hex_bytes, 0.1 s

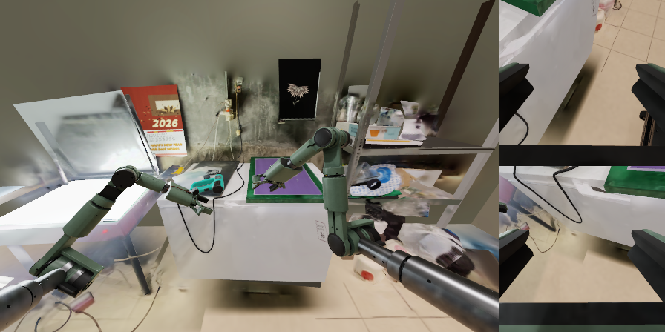R 52 348 584, -47 76 46, 88 35 33, 75. L -180 442 585, 71 64 29, 40 -3 -91, 75. Base. Camera 555, 0 39 92, 100 0 0

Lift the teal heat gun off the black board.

80080080080080080000080080080080080080000083B817800
